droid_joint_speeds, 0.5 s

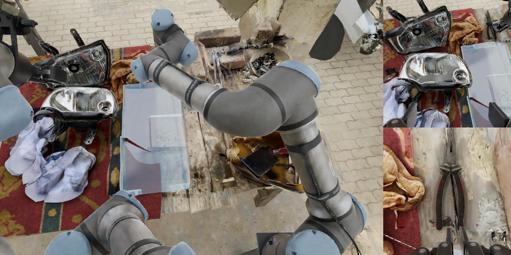R joints -50 -138 -61 -59 83 36, 750 101 82, 23 3 -97, 4 -100 -2, 12. L joints -45 -54 -110 -85 70 42, 377 363 429, 49 0 -87, -2 -100 -1, 88. Camera -38 17 923, 50 -2 -87, -1 -100 2

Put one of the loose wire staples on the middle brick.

[0.22, 0.49, -0.72, 0.06, 0.12, 0.48, 0.86, 0.00, 0.00, 0.00, 0.00, 0.00, 0.00, 0.00]
